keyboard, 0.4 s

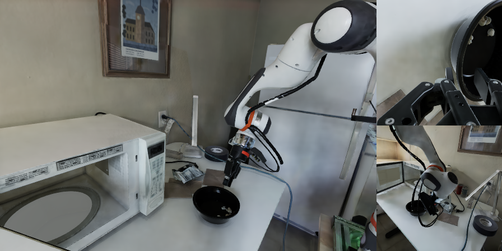R 194 444 685, -37 84 -40, -53 -54 -65, 34. Camera 522, 2 27 96, 100 -6 0

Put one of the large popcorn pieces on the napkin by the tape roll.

> a41 r18 s37 i12 q2 l9
